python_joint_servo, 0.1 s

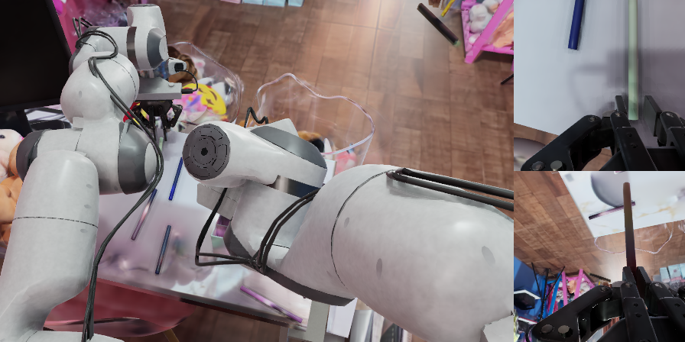R joints 18 -12 21 -141 -50 145 93, 466 37 276, 62 -13 -77, 27 96 5, 9. L joints 12 69 0 -43 -2 92 -3, 685 395 28, -33 -9 -94, -26 97 0, 24. Camera -89 -66 969, 60 15 -79, 24 -97 0
right.servo_j([0.311, -0.214, 0.368, -2.464, -0.878, 2.532, 1.631])
right.gripper.move(0.009)
left.servo_j([0.215, 1.204, 0.008, -0.753, -0.039, 1.609, -0.061])
left.gripper.move(0.024)

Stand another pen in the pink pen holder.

right.servo_j([0.306, -0.189, 0.371, -2.461, -0.908, 2.542, 1.661])
right.gripper.move(0.000)
left.servo_j([0.215, 1.210, 0.009, -0.760, -0.039, 1.620, -0.062])
left.gripper.move(0.023)
